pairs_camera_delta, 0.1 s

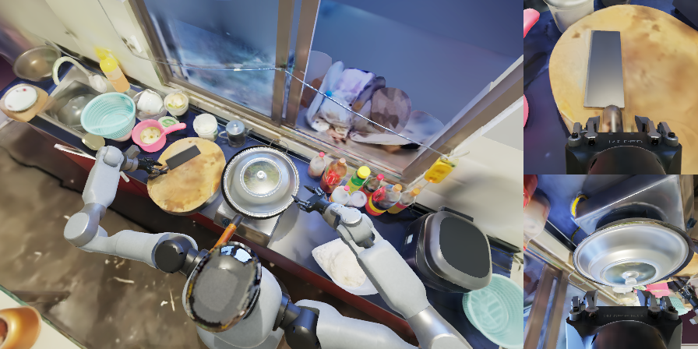R 144 66 1041, -46 -32 83, -80 55 -24, 61. L -512 -30 1407, 45 12 88, 56 73 -39, 55. Camera 1365, 0 -42 -91

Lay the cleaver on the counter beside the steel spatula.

R: position x=+0 y=+0 z=+0 grip=-1 | L: position x=-5 y=+3 z=+17 rotation rx=+1.1 ry=+0.3 rz=-1.1 grip=+1
